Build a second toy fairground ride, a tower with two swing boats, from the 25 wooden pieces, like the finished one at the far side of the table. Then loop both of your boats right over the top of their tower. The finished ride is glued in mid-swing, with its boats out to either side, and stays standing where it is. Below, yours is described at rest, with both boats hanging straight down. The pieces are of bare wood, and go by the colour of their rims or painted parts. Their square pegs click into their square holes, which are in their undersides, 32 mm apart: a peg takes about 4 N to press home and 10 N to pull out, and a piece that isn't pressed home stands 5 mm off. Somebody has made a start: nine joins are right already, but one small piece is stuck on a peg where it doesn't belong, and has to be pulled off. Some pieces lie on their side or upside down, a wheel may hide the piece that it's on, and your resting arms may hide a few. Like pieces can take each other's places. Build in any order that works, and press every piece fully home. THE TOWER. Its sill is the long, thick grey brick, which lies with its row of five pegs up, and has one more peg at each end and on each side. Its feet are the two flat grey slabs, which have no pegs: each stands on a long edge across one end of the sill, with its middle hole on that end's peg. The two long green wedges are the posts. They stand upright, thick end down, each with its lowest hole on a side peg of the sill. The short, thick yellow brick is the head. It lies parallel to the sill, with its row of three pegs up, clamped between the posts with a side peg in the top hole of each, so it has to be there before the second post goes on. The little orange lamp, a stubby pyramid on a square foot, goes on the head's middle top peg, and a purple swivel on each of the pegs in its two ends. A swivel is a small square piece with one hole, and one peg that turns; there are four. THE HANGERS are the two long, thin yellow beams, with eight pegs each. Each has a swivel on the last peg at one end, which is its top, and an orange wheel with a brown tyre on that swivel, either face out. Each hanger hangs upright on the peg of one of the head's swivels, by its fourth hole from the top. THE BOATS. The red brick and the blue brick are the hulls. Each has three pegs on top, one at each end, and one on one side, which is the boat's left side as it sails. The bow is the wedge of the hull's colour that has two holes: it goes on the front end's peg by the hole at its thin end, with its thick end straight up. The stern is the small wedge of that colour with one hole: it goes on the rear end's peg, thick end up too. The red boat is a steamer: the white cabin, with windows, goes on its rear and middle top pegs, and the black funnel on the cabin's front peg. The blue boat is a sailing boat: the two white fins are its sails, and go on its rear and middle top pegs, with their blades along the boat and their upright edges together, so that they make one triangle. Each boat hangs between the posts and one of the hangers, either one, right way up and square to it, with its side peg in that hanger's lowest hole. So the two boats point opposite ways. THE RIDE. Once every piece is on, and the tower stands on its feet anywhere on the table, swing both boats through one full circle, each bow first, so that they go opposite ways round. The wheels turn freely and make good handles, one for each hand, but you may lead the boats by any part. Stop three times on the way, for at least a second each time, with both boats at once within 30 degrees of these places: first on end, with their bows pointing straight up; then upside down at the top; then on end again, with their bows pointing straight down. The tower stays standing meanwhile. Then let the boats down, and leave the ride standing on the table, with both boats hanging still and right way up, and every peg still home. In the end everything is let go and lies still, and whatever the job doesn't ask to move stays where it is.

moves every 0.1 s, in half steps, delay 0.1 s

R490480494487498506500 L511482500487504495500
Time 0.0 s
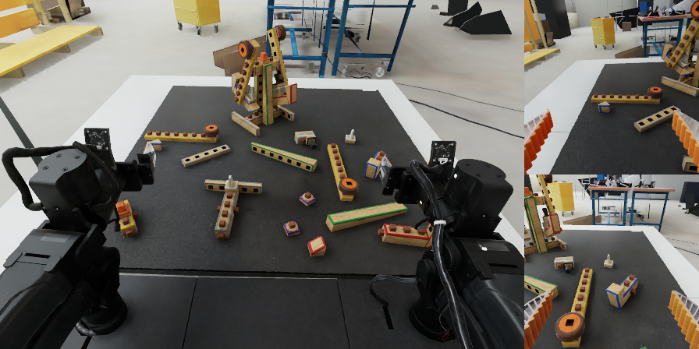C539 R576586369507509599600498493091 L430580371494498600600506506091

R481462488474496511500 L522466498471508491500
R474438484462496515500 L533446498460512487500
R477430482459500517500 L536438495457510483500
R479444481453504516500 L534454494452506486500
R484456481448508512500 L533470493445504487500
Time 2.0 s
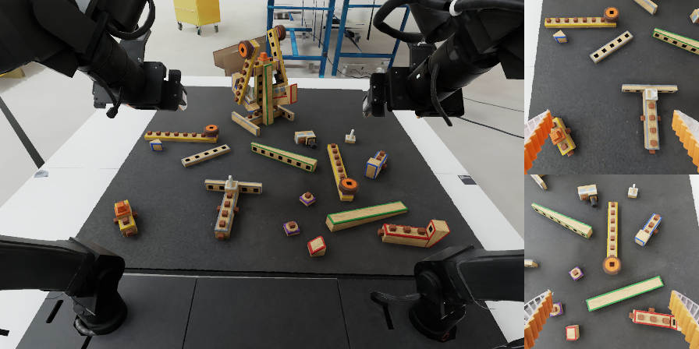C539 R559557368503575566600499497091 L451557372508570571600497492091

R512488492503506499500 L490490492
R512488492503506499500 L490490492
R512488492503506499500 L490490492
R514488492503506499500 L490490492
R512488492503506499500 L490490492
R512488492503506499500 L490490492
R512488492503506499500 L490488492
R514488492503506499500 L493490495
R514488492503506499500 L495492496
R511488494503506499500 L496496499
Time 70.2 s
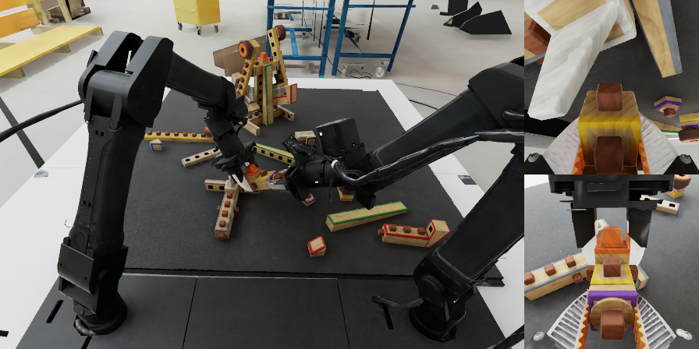C539 R507607378429551548556500583031 L495619386547584474552497585031

R502524484495494492490 L545442468486502475490
R502524484494496493490 L545442468486502475490
R502524484494496493490 L546442469486502475490
R502524484494494493490 L546442469486502475490
R502524484495494492490 L546442469486502475490
R502524484495494492490 L545442468486502475490
R501524485495496492490 L545442468486502475490
R503520486496496494490 L528458478491500486490
R505516487496496494490 L512470485494500493490
R504514489498496495490 L502480490496498499490
R504514489498496495490 L502480490
R504514489498496495490 L493488495497498503490
R506512490498496495490 L487494499499498508490
R506510490498496495490 L482500502500498511490
R507510492500498496490 L477504504499496513490
R507508492 L474506507501496513490
R507508492 L469510509502496516490
R507506492 L466514510504496519490
R507506492 L461516513505496521490
R507506492 L461518513505496521490
R507506492 L463516513503496520490
R507506494 L463516513504496519490
R507504494 L463516513504496519490
R507504494 L463516513504496519490
R508504495 L463516513504496519490
R508504495 L463516513504496519490
R508504495 L466516510504496519490
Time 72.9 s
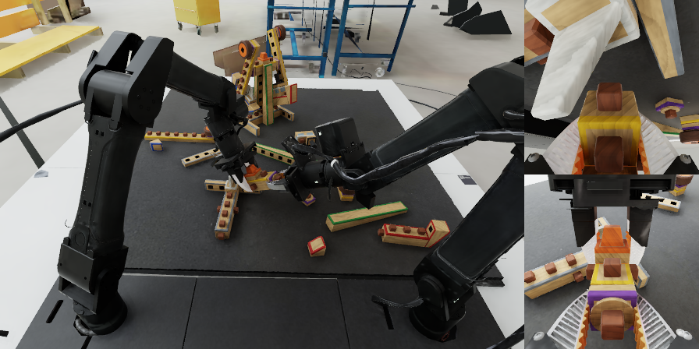C539 R507607378429552548556500583031 L494619386546585474552498585031

R507504494 L466516510504496519490
R507504494501498496534 L483508506503498510490
R507504494501498496534 L500500500500500500490
R508504497501498496523 L504498500
R508504497 L508496497498500495490
R520486486498500499500 L508496497498500495490
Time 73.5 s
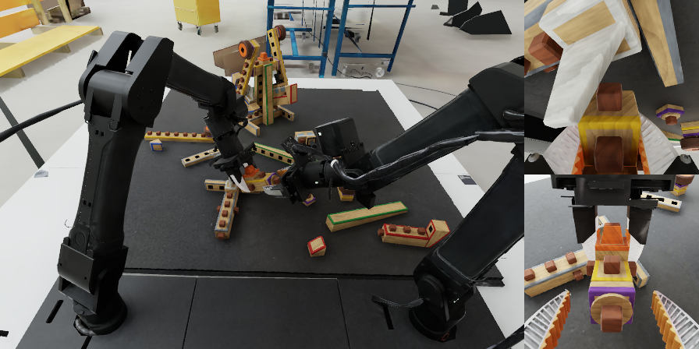C539 R507608378430553548555498583064 L493620386543587475552499585031

R534468479497502501500 L507496498498500495490
R531440480498506506500 L508496497498500495490
R524430481495508509500 L508496497498500495490
R514448482489506506500 L508496497498500495490
R505444491486510508500 L507496498498500495490
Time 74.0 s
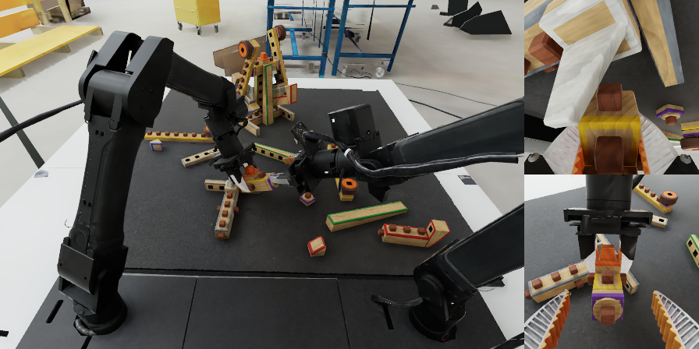C539 R510596376429548552557496582064 L493620386543587475552499585031

R499432497488514510500 L507496498498500495490
R498436499488514510500 L507496498498500495490
R507432505486520509500 L507496498498500495490
R515432510483526506500 L507496498
R519438512481528504500 L507496498
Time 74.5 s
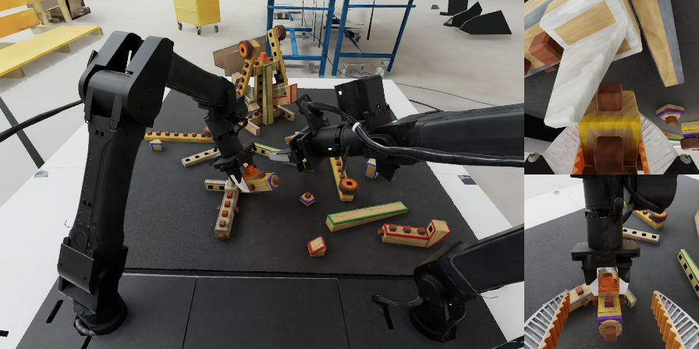C539 R510582377430545555562503578064 L493620386543587475552499585031

R533448519480534497500 L507496498
R549466528475542488500 L504498500
R565484531471546480500
R576498536469548475500
R585522535465548469500
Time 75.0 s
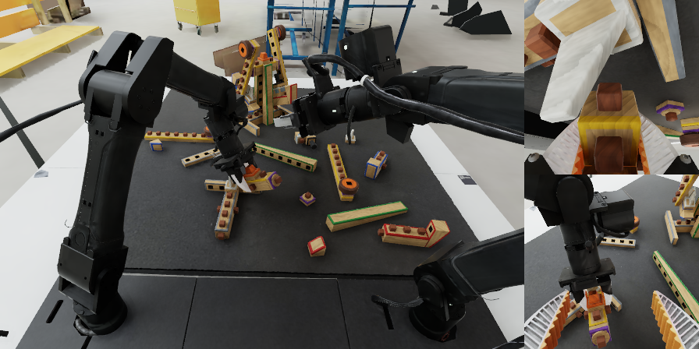C539 R514567383441550564576506565064 L494619386545585474552499586031

R593536531464548467500
R596540524465546463500
R595538520465544463500
R594540517464540460500
R594544513464538460500
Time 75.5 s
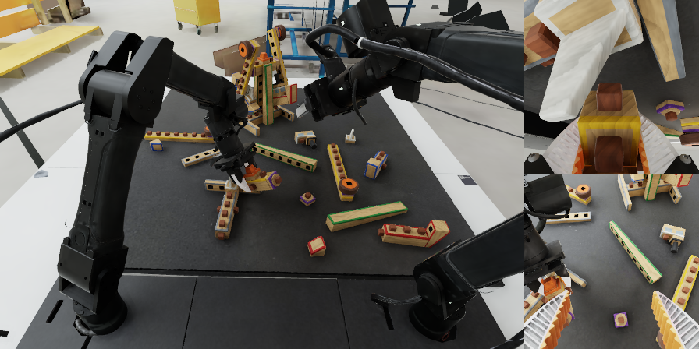C539 R528568390469569565590499544064 L494619386545585474552499586031

R586554505461530457500
R579562500458526458500
R560576500456516459500
R548588497453508461500
R526598493453496467500
